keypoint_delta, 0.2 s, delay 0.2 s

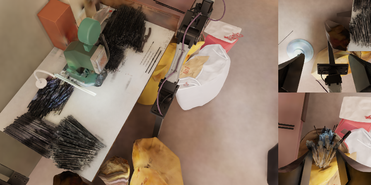R 362 1057 1011, 23 52 82, 94 11 -33, 46. L -406 800 23, -42 88 21, 45 0 89, 87. Camera 1121, 0 90 43, 100 0 0

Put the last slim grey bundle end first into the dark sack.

R511531533554472500468462530 L500500500503500504498500496
